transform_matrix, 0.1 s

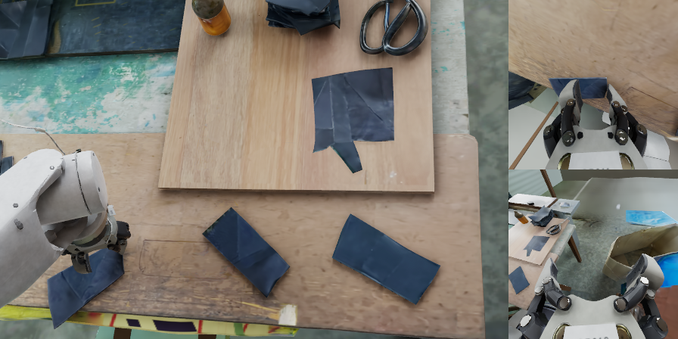R 453 -354 283, 93 23 -28, 24 -97 -1, 126. L 359 467 17, -8 22 -97, 37 -90 -24, 46. Camera 165 5 885, 34 24 -91, 8 -97 -23
right matrix: 0.276 0.242 0.930 0.453 0.060 -0.970 0.235 -0.354 0.959 -0.009 -0.282 0.283; gripper: 0.126
left matrix: 0.927 0.365 -0.080 0.359 0.374 -0.900 0.222 0.467 0.009 -0.236 -0.972 0.017; gripper: 0.046

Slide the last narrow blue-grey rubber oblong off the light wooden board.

left matrix: 0.926 0.366 -0.087 0.349 0.377 -0.899 0.222 0.475 0.003 -0.239 -0.971 0.015; gripper: 0.045
